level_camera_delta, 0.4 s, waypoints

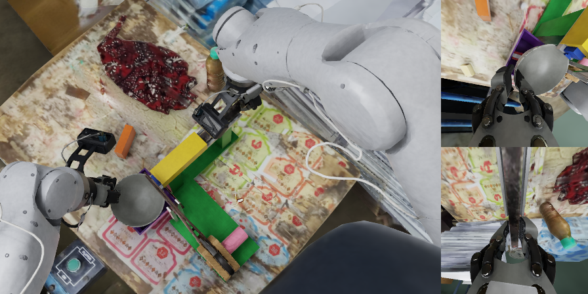R 43 857 394, 0 100 0, -70 0 72, 20. L -224 897 203, 26 95 19, 94 -20 -27, 2. Camera 998, 0 95 32, 100 0 0

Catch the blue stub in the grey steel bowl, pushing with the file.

R500500500500500500480 L503498504500500500498
